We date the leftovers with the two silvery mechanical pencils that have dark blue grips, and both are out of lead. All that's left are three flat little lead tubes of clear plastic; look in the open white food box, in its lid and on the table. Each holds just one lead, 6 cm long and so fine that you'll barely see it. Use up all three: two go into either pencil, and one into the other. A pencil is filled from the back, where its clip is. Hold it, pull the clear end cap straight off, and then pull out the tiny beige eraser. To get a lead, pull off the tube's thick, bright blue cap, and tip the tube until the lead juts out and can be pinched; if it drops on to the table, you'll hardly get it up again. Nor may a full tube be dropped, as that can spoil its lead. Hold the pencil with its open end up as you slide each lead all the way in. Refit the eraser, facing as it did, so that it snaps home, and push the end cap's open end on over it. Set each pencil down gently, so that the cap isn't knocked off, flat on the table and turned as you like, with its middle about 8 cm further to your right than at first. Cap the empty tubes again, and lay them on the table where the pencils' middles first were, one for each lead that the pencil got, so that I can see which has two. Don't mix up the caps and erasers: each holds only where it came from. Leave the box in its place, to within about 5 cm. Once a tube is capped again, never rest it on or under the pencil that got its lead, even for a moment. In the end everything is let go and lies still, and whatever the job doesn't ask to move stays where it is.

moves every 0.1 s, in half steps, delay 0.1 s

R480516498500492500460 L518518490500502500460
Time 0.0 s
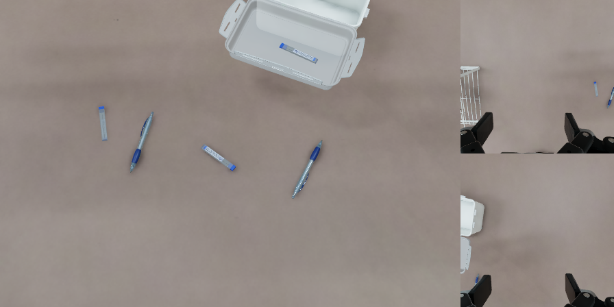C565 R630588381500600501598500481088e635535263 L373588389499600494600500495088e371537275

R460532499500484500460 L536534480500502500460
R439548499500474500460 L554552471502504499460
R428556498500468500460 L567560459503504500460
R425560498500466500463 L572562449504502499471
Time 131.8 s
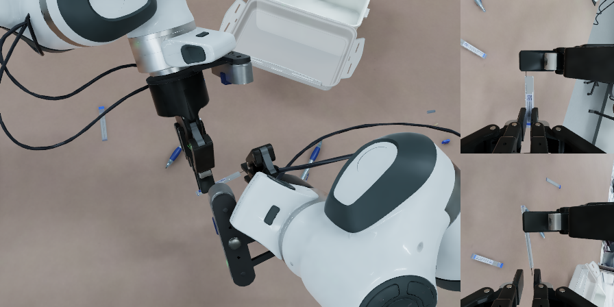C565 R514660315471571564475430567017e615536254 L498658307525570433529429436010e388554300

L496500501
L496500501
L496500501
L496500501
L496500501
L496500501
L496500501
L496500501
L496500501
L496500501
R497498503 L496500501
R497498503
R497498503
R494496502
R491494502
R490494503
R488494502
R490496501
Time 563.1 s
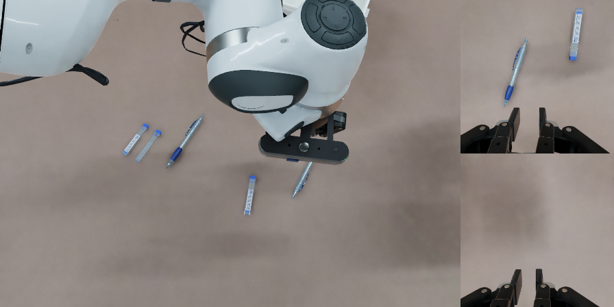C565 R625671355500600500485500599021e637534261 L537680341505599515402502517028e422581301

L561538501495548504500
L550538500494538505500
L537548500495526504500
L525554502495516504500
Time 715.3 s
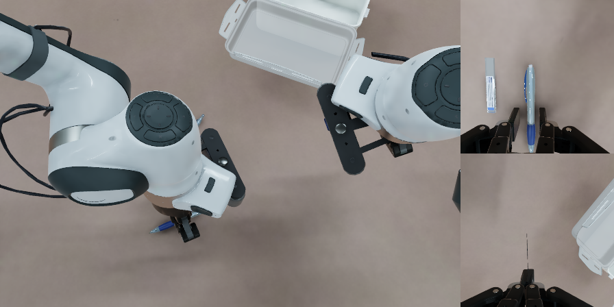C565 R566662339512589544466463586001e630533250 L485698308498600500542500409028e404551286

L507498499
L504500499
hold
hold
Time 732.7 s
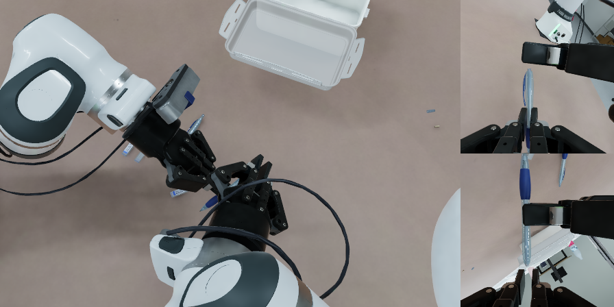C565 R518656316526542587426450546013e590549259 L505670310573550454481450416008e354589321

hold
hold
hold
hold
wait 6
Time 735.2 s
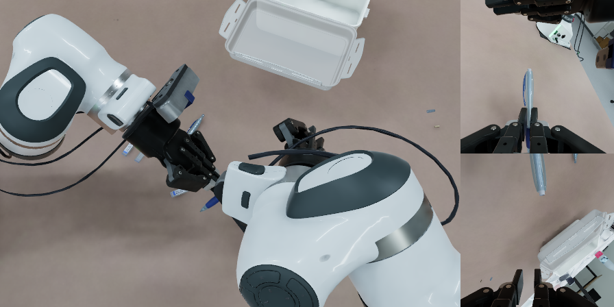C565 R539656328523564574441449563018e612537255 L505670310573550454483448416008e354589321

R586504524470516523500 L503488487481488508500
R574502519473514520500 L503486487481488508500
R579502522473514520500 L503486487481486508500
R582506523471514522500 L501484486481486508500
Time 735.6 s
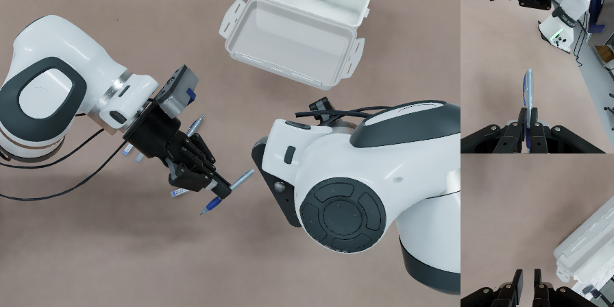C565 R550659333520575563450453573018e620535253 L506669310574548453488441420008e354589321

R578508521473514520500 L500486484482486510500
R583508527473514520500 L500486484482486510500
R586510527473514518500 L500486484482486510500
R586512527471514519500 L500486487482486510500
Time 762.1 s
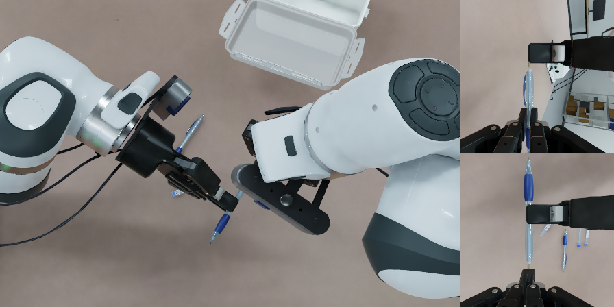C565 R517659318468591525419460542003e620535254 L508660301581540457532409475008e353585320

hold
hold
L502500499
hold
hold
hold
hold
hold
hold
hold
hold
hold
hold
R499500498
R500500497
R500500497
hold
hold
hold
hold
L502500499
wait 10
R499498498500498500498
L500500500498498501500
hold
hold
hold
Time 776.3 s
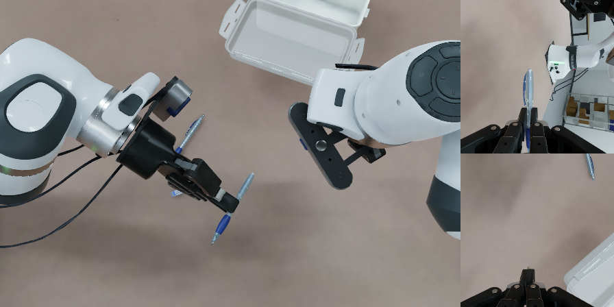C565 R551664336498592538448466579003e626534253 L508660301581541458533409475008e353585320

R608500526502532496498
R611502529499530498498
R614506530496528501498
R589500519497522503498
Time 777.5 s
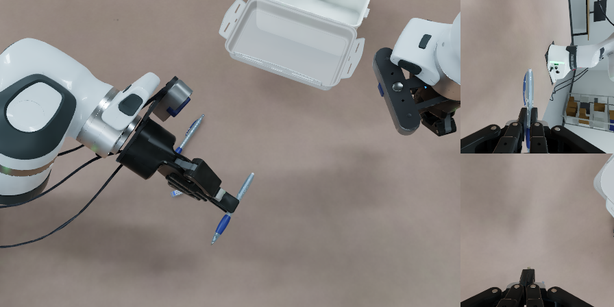C565 R587671347507598521473482595003e631534256 L508660301581541458533409475008e353585320

R573530525484506506498
R573532530484508506498
R581534537480508507498
R566526536485508504498
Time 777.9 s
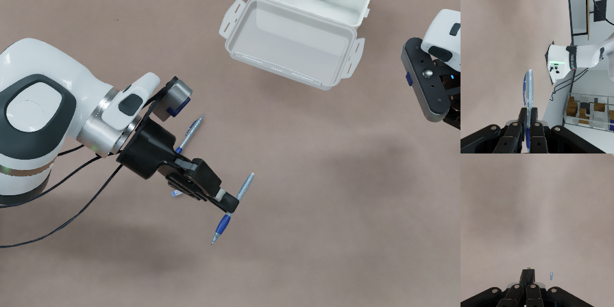C565 R597675350503599511477490597003e630535260 L508660301581541458533409475008e353585320

R565536537484506503498
R562548534484506503498
R556550529486506502498
R545560525490504501498
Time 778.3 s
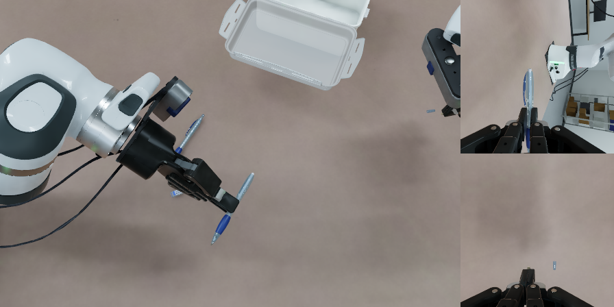C565 R606680353500600503480497598003e628536266 L508660301581541458533409475008e353585320

R530562520493504498498
R516554516
R510550515
R506542513
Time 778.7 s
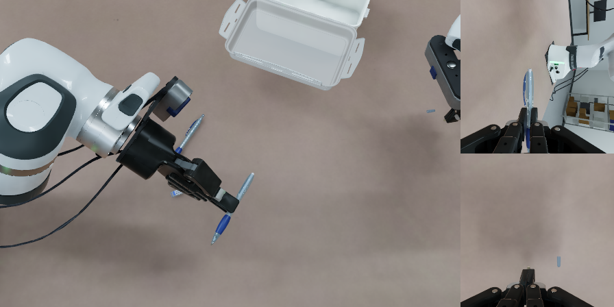C565 R610689354500600498481502598003e624539274 L508660301581541458533409475008e353585320

R506536513
R506524513
R507520515
R506518513
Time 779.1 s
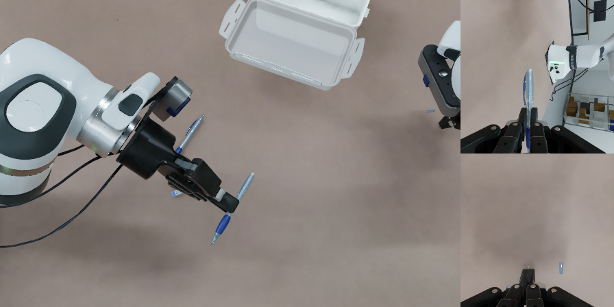C565 R610694354500600498481502598003e621542278 L508660301581541458533409475008e353585320

R507514512
R507514512
R507512512
R507510512
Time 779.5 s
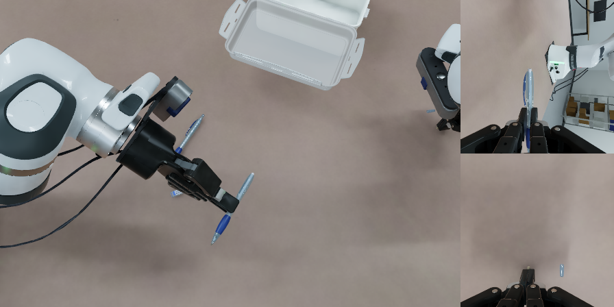C565 R610696354500600498481502598003e620542280 L508660301581541458533409475008e353585320

R507510512
R507510512
R507510512
R507508512
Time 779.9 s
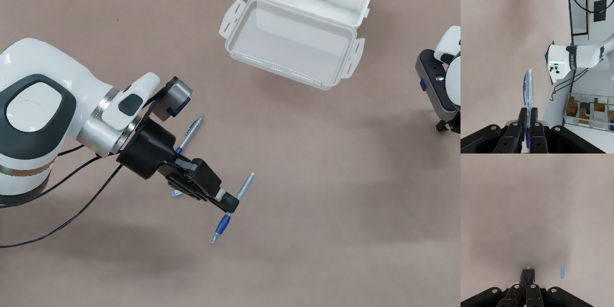C565 R610697355500600498481502598003e620543281 L508660301581541458533409475008e353585320

R506506510
R505504512
R505502512
R506502510
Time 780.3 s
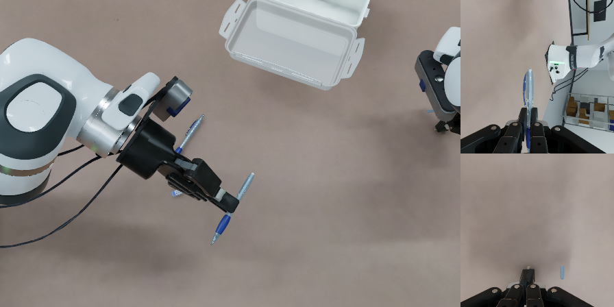C565 R610698355500600498481502598003e620543281 L508660301581541458533409475008e353585320

R505502506
R503502503
hold
hold
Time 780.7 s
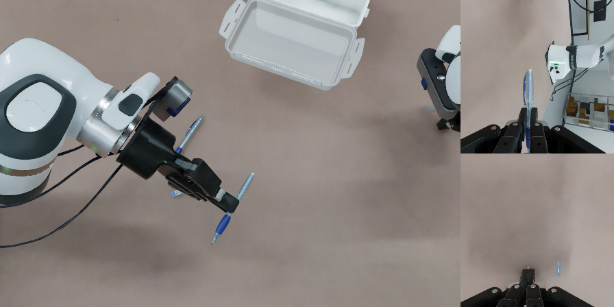C565 R611698356500600499482501598003e620544282 L508660301581541458533409475008e353585320

hold
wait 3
R500498500500500500514
R500498500500500500507
R500498500500500500507
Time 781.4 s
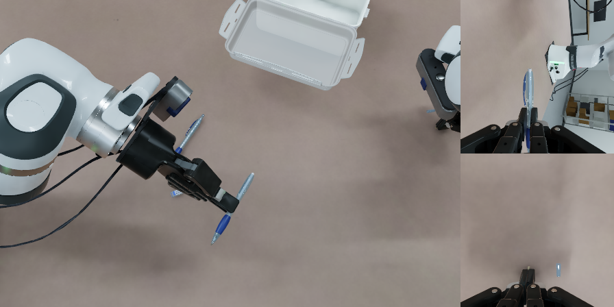C565 R611698356500600499482501598009e620544282 L508660301581541458533409475008e353585320

R500498500500500500495
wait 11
R502500499
R503500497
R504502499
R504502499
R504502499
R504504499
R504504499
R504504499
R504504499
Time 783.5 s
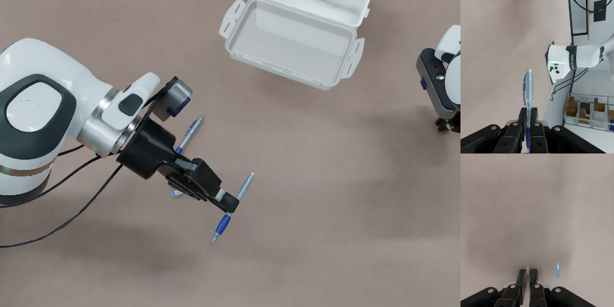C565 R611698356500600499482501598010e620544282 L508660301581541458533409475008e353585320

R504504499
R503504497
R503504497
hold
hold
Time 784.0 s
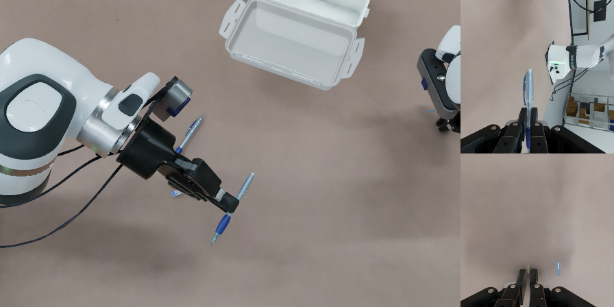C565 R611698356500600499482501598010e620544282 L508660301581541458533409475008e353585320

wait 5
R499502498500500500493
R499502498500500500493
R499502498500500500493
hold
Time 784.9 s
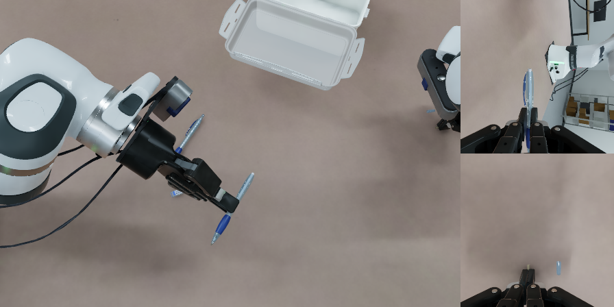C565 R611699356500600499482501598003e620544282 L508660301581541458533409475008e353585320

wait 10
R499488498
R499476498
R488444495504498499498
R479412491506498498498
R456398482512496495498
R436398465516496494498
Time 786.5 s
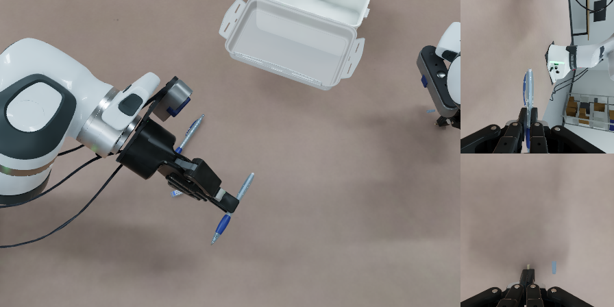C565 R610695358501600501480499598003e621543280 L508660301581541457533409475008e353585320

R425408451519496495498
R443432451515496496498
R446440457517496496498
R445442463520496493498
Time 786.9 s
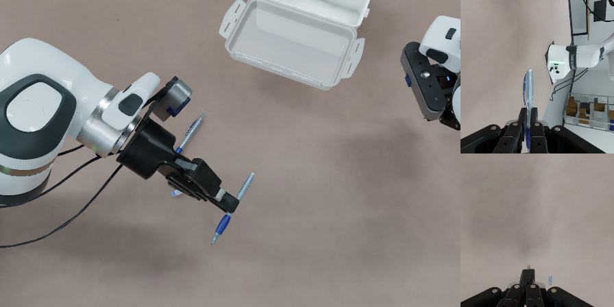C565 R599685353503600509477492597003e624538270 L508660301581541457533409475008e353585320

R436438465525496492498
R445446468519498495498
R440442466520496496498
R440438469522496495498
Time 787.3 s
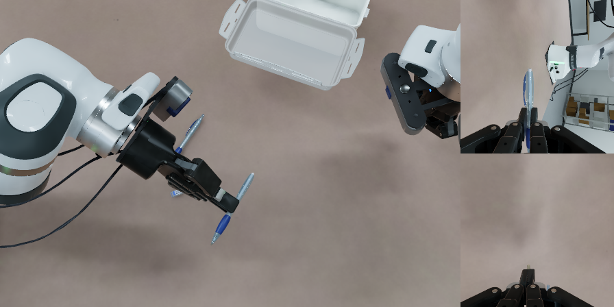C565 R590680349506598518474484595003e626536264 L508660301581541457533409475008e353585320

R433434467523494493498
R449442470519496495498
R449442470519494495498
R448440473520492493498
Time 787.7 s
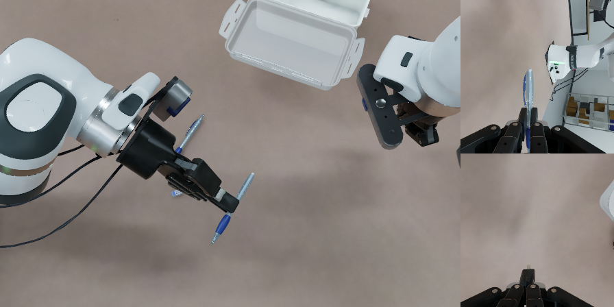C565 R579674345506596527470476592003e627535259 L508660301581541457533409475008e353585320

R438436473523490493498
R454444479519492495498
R447442484517488496498
R443442491516482497498
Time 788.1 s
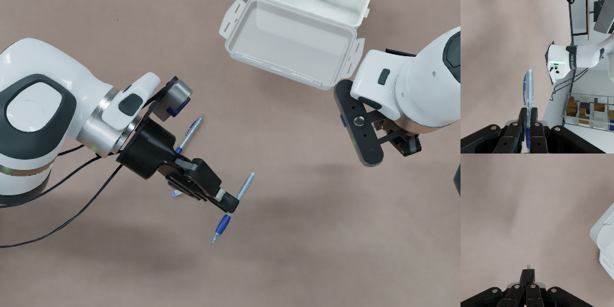C565 R570670341505594533464471589003e628534255 L508660301581541457533409475008e353585320

R430440491519478497498
R446446498516482497498
R438450500513474500498
R432452503510468502498
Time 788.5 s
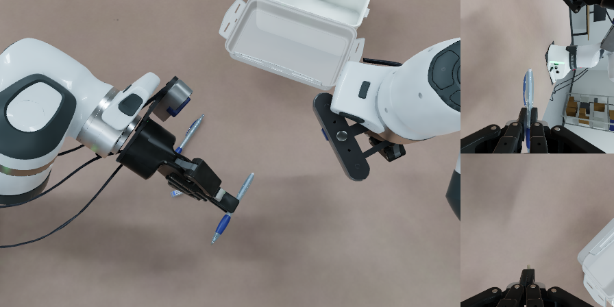C565 R559666337500593537454467583003e628534253 L508660301581541457533409475008e353585320

R443456506508470504498
R434462506505466506498
R427466504501460507498
R416470503498454510498
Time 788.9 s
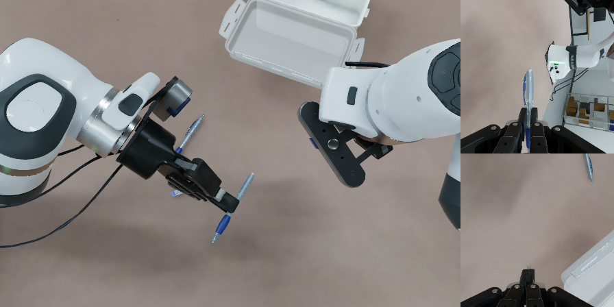C565 R550662336491592539442464573003e627534253 L508660301581541457533409475008e353585320

R409474503498450510498
R405478505498450510498
R402484504496448508498
R405490486498458507498
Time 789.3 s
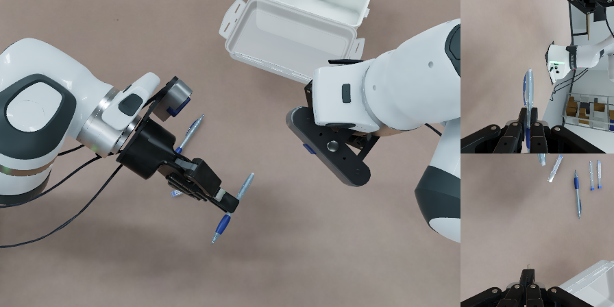C565 R539659335476592532427462557003e626534253 L508660301581541457533409475008e353585320

R406494469498468504498
R416496459500476503498
R430496454498486501498
R444496458498492501498
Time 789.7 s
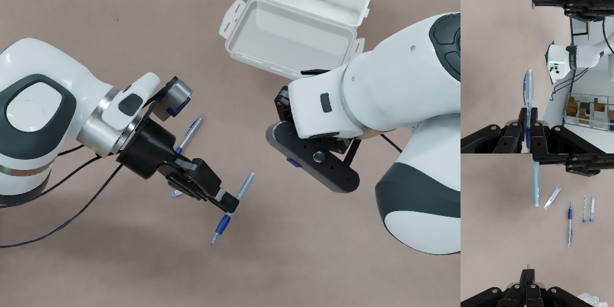C565 R528659330469591526420460544003e623535255 L508660301581541457533409475008e353585320

R455496462
R461494470
R465494474
R470494480
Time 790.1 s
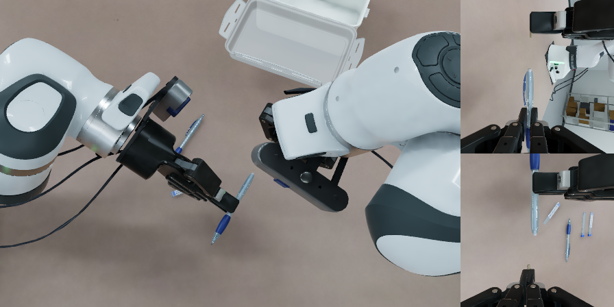C565 R523659323468592524418460541003e621535254 L508660301581541457533409475008e353585320

R477494488
R479494491
R479496491
R477496488
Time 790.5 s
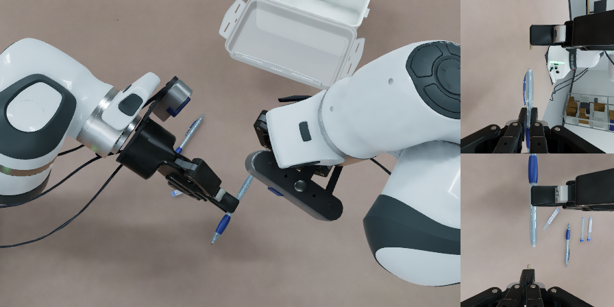C565 R521659321468592524418460542003e621535254 L508660301581541457533409475008e353585320

R476496487
R478496490
R481494495
R484494500
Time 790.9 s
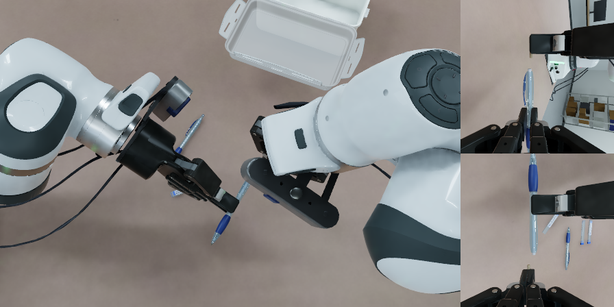C565 R520659319468592524418460542003e621535253 L508660301581541457533409475008e353585320

R486494502
R486494502
R486494502
R487494503
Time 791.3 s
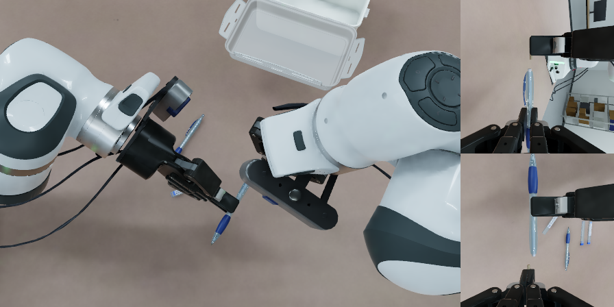C565 R519659318468591524418460542003e621535253 L508660301581541457533409475008e353585320

R490496503
R495498504
hold
R503502503
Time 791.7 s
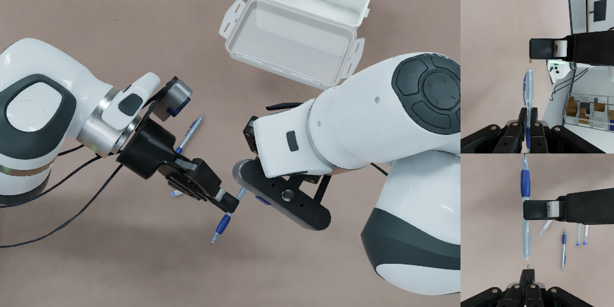C565 R517659319467591525419459542003e620535254 L508660301581541457533409475008e353585320

R504500502
hold
hold
hold
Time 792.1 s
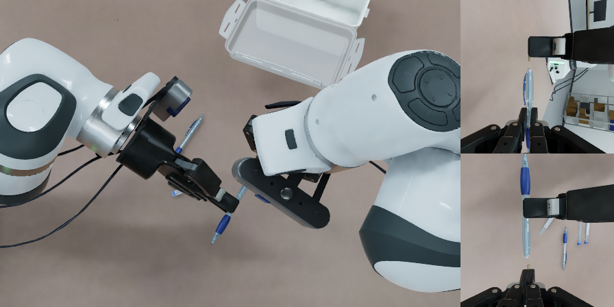C565 R518659319468591525419460542003e620535254 L508660301581541457533409475008e353585320

hold
R500498497
R500498494
R499500493
R499500493
R501500492
R501500492500498500498
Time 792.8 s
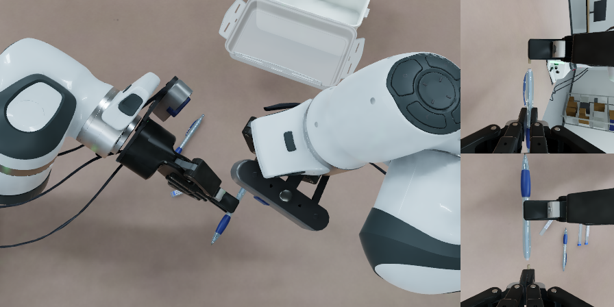C565 R517659318468591525419460542003e620535254 L508660301581541457533409475008e353585320

R502500493
R503500495
R502500496
R503500497
R503500497
R503500497
R503500497
R503500497
R503500497
R503500497
R503500497
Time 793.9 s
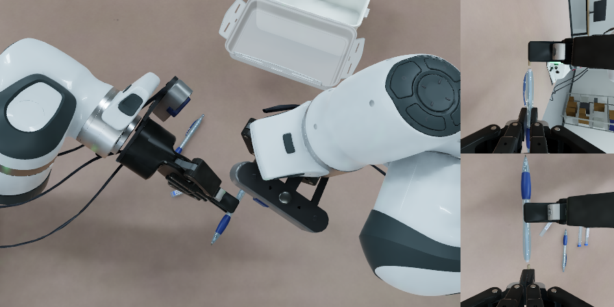C565 R517659318468591525418460542003e620535254 L508660301581541457533409476008e353585320

R503500497
R503500497
R503498497
hold
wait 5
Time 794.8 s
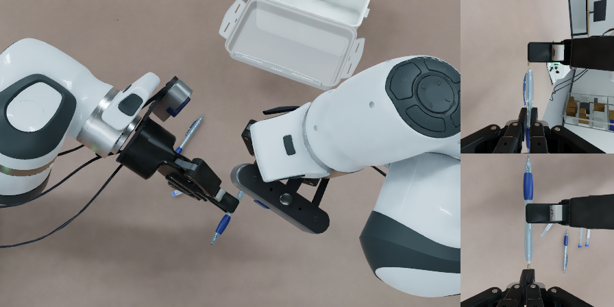C565 R517659318468592525418460541003e620535254 L508660301581541457533409476008e353585320

hold
hold
hold
hold
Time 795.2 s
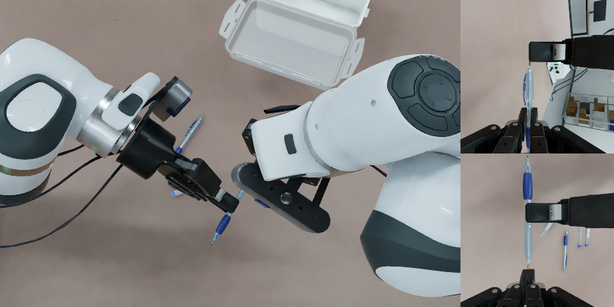C565 R517659318468592525418460542003e620535254 L508660301581541457533409476008e353585320

hold
hold
hold
hold
hold
R499502498
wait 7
L500500500502502499500
L502500499
hold
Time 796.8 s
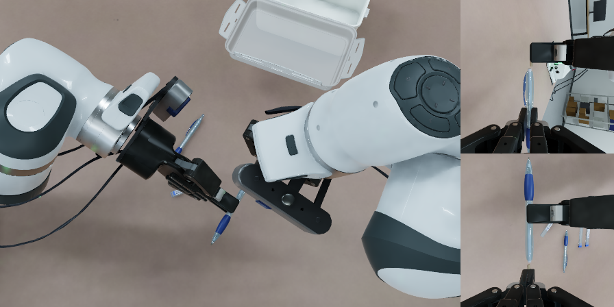C565 R518659317468592525418460542003e620535253 L508660301581541457533409475008e353585320

L500500497
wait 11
L502500499
hold
hold
hold
hold
hold
hold
R497500500
R497500500
R496502498
R497502500
R497502500
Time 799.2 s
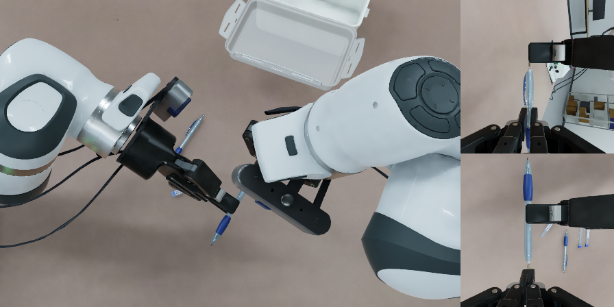C565 R517659317468591524418460542003e620535253 L508660300581540457532409474008e353585320

hold
hold
hold
hold
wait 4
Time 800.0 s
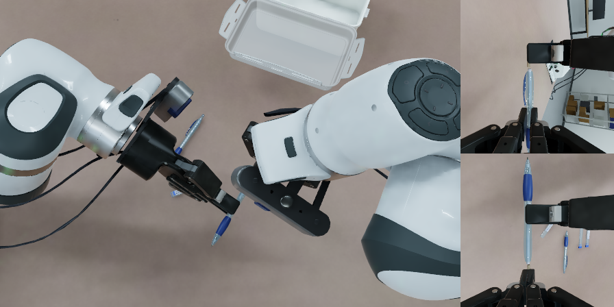C565 R517659317468591525418460542003e620535254 L508660300581540457532409475008e354585320

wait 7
L500500503
hold
hold
hold
hold
hold
hold
L498500501
hold
hold
hold
hold
R501500502
R501498502
R503498503
R503498503
R505500503 L496500501
R505500503
R504500502
hold
hold
hold
hold
hold
L497502497
L497502497
L499500498
R502500499 L500500500
hold
